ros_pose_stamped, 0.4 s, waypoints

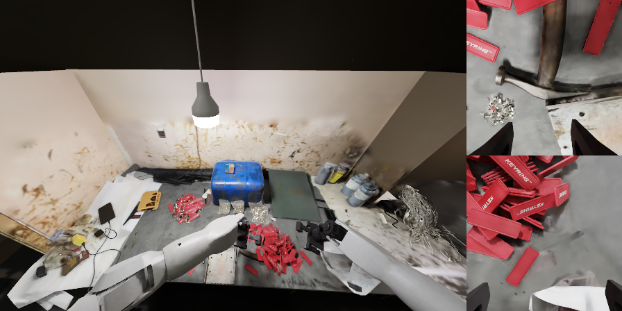R 465 -342 156, 22 17 -96, 89 -43 13, 89. L 464 10 119, -1 -7 -100, -96 27 -1, 46. Base. Camera 153 61 940, 81 0 -58, 0 -100 0
right_pose: {position: {x: 0.4654, y: -0.3417, z: 0.1561}, orientation: {x: -0.835, y: -0.532, z: -0.140, w: 0.012}}
right_gripper: {position: 0.0892}
left_pose: {position: {x: 0.4636, y: 0.0097, z: 0.1191}, orientation: {x: 0.604, y: -0.796, z: 0.026, w: 0.027}}
left_gripper: {position: 0.0456}
base: {forward: 0.0000, left: 0.0000, turn_left: 0.000}

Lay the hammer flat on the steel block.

right_pose: {position: {x: 0.4707, y: -0.3404, z: 0.1609}, orientation: {x: -0.835, y: -0.530, z: -0.145, w: 0.012}}
left_pose: {position: {x: 0.4532, y: -0.0003, z: 0.0993}, orientation: {x: 0.561, y: -0.828, z: 0.002, w: 0.012}}
left_gripper: {position: 0.0457}
base: {forward: -0.0002, left: 0.0000, turn_left: 0.000}
